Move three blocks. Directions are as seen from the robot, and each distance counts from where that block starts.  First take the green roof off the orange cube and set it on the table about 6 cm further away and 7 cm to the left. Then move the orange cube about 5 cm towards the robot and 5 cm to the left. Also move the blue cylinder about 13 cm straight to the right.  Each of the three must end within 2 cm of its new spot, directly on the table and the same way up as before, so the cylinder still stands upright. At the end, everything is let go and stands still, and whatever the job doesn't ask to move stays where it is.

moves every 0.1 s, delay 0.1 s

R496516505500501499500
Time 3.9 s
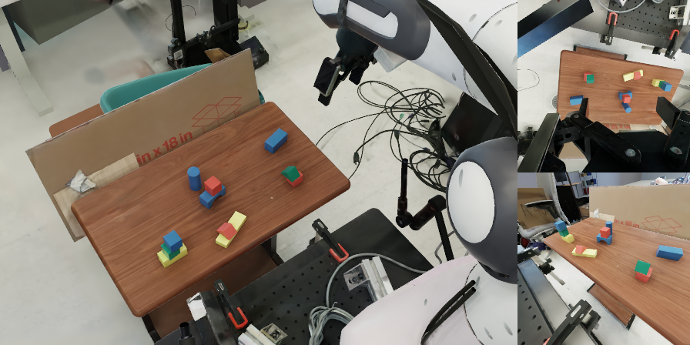C553 R536688434484599494432485428088e569600322

R492532510501501498500
R487552518501502497494
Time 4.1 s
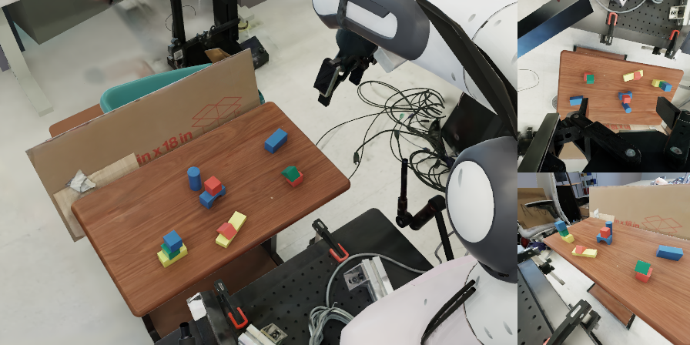C553 R536689434485599494432485428088e569600323

R482566523502502496494
R480574525501503495493
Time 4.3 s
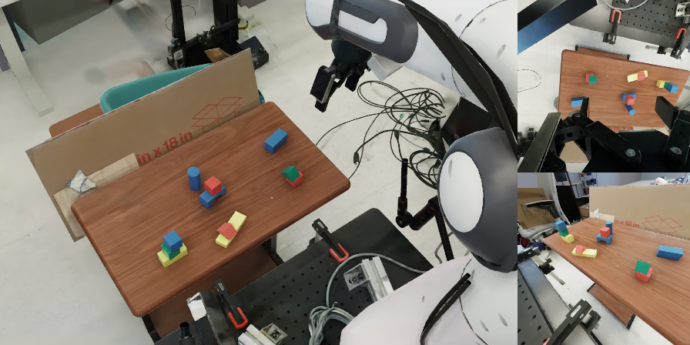C553 R535693436486599495432486428086e568599324

R478576527501504495500
R478576527501504495495
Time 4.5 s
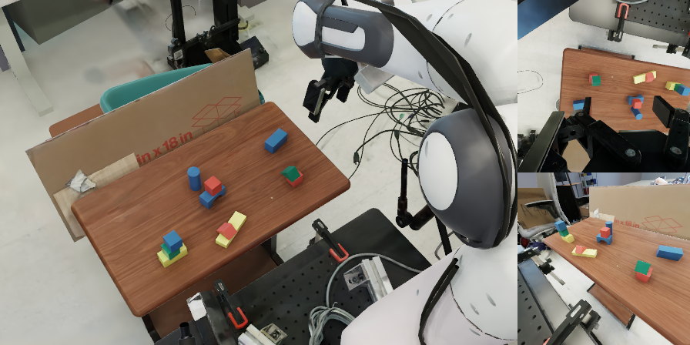C553 R532707440489599496431489428080e563599332

R478575528502504496500
R479575528502504496495
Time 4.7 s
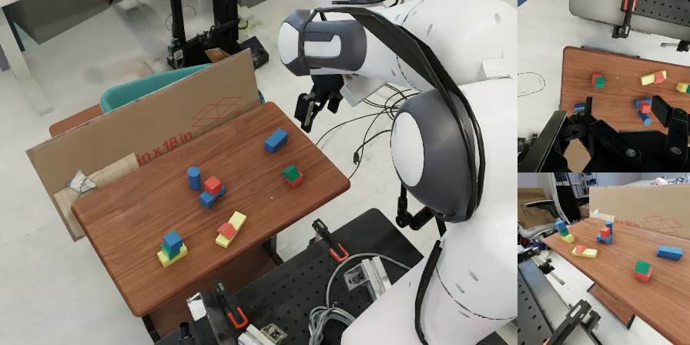C553 R529718443492600496430492429077e558600340

R480575528502504496500
R481575527502504496495
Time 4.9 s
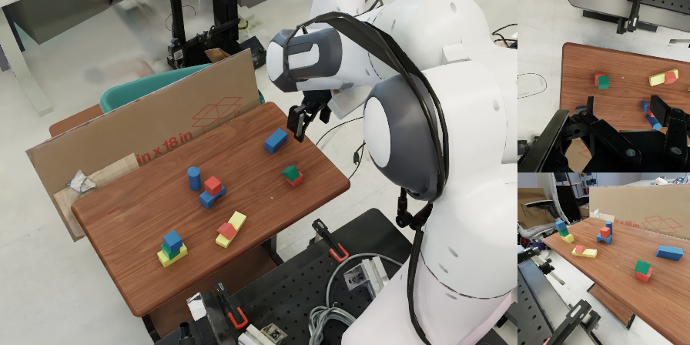C553 R527726445493600497429493430075e553602346

R481575528502504495500
R484573526502504496494
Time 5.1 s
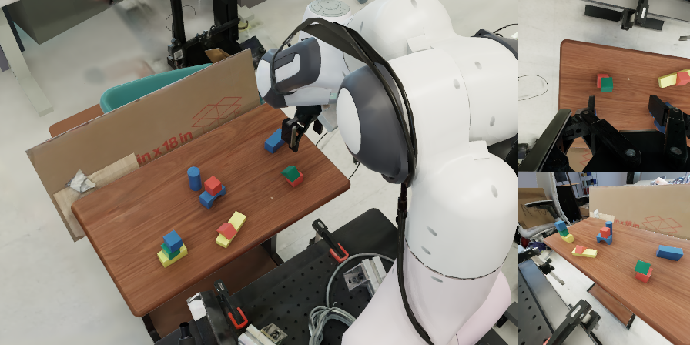C553 R525740448496600498428496431072e546606355

R486571524502504496500
R490560519502503498494
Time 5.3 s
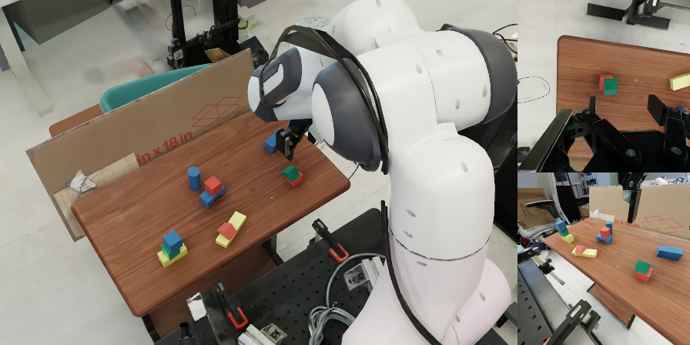C553 R523751450498600499427498432068e541610363

R492549516501502499500
R494529513
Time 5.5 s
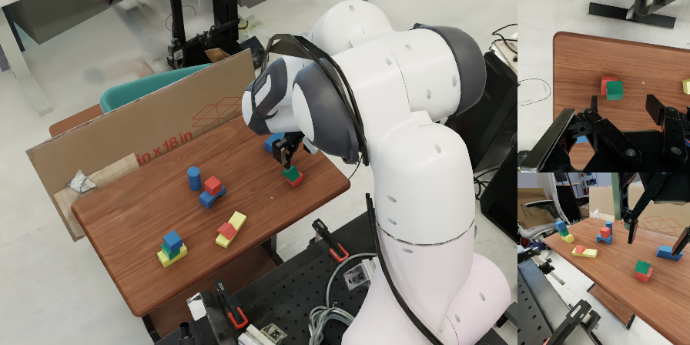C553 R522760452500600499427499432065e536615369

R496513512
R497503511
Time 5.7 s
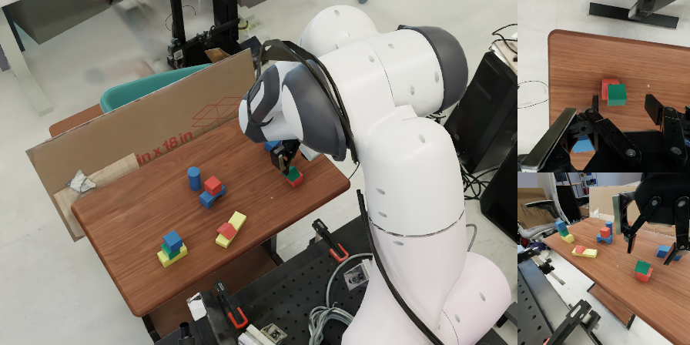C553 R521766452501600498426500432064e534618372

R497498509
R496498507
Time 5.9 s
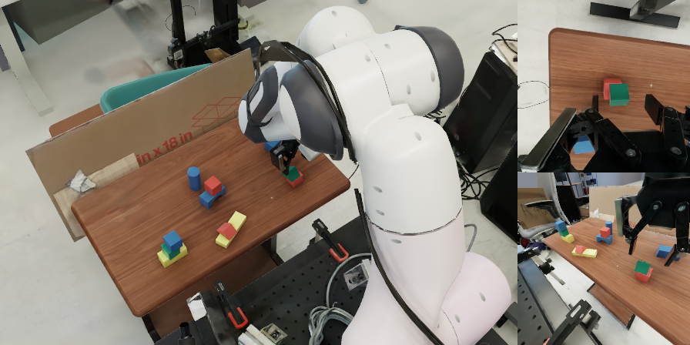C553 R521766453501600499426500433064e534619373

R497499505
R498500502
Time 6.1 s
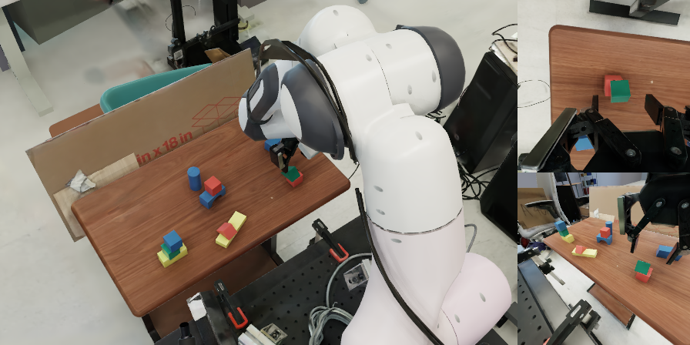C553 R521766454500600499425500433064e534619373

hold
hold
